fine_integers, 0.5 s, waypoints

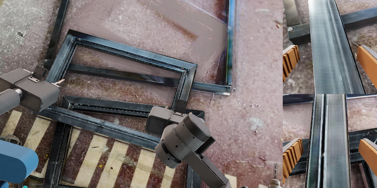R 494 -278 37, 63 0 -77, -1 -100 0, 60. L 496 99 39, 73 -15 -67, -20 -98 1, 60. Camera 120 -267 960, 40 10 -91, 27 -96 1
49437,-27844,3657,29577,-85,10550,6011,49618,9907,3877,27775,-2759,12415,6020

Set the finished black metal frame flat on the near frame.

49048,-27719,3285,31227,-130,3716,5972,58828,9203,3955,30260,-310,8272,6030
